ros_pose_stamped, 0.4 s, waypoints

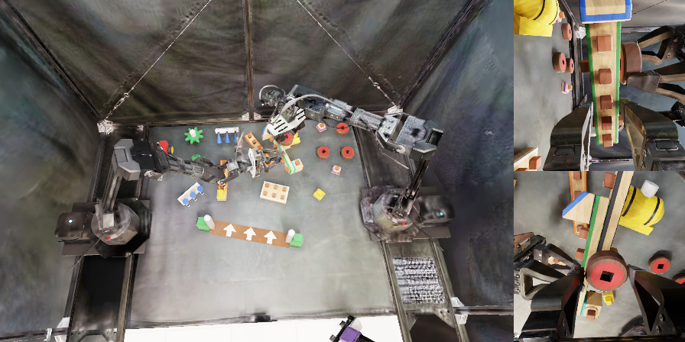R 244 -112 157, -3 3 -100, 56 -83 -5, 51. L 194 -93 123, 33 -95 0, 1 0 100, 31. Camera -276 10 1033, 42 -2 -91, -5 -100 0
right_pose: {position: {x: 0.2439, y: -0.1125, z: 0.1566}, orientation: {x: -0.956, y: -0.293, z: 0.010, w: 0.021}}
right_gripper: {position: 0.0511}
left_pose: {position: {x: 0.1940, y: -0.0933, z: 0.1228}, orientation: {x: 0.697, y: 0.120, z: 0.114, w: 0.697}}
left_gripper: {position: 0.0308}

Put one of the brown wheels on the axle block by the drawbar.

right_pose: {position: {x: 0.2427, y: -0.1130, z: 0.1511}, orientation: {x: -0.956, y: -0.293, z: 0.015, w: 0.016}}
right_gripper: {position: 0.0111}
left_pose: {position: {x: 0.1953, y: -0.0954, z: 0.1369}, orientation: {x: 0.684, y: 0.114, z: 0.121, w: 0.711}}
left_gripper: {position: 0.0000}
